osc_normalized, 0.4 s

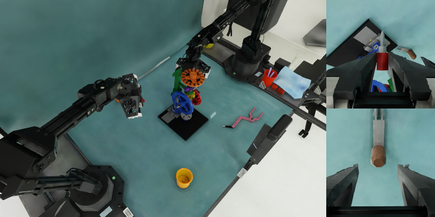R 106 -161 70, 0 0 -100, 93 36 0, 45. L 102 151 180, 11 -48 -87, 75 -53 39, 13. Camera -332 450 824, 43 -42 -80, -69 -72 0

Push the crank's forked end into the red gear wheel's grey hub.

[0.000, 0.000, 0.000, 0.000, 0.000, 0.000, -0.37, -0.233, -0.123, 0.141, -0.278, 0.308, 0.104, 1.00]
